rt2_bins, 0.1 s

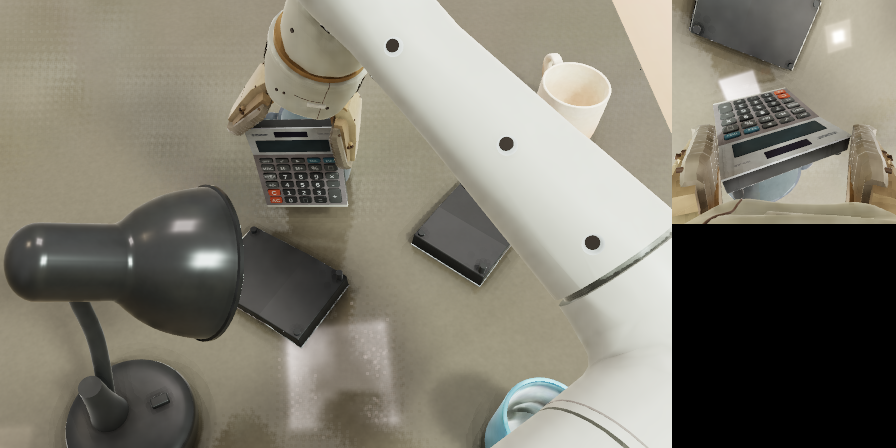R 650 32 154, 19 23 -95, 25 93 27, 107. Camera 159 32 671, 59 -6 -81, -10 -100 0

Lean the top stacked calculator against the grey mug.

0 129 129 127 131 129 125 153
